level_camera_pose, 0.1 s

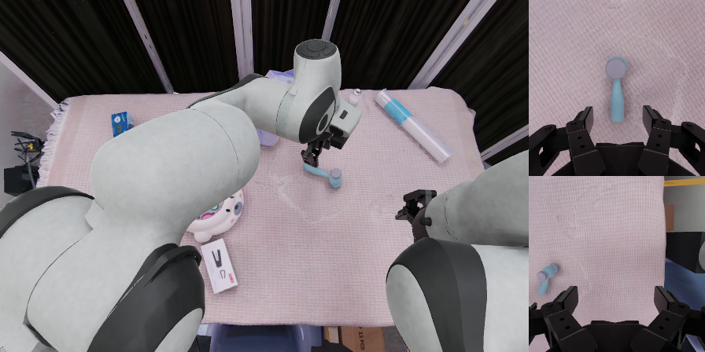R 242 515 79, 0 100 2, -6 2 -100, 85. L 144 696 343, 18 98 -13, -55 -1 -83, 56. Camera 820, -1 93 37, 100 1 0
R561629270500600502494502400085 L536674336518598487445499417056

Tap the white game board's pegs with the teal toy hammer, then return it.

done
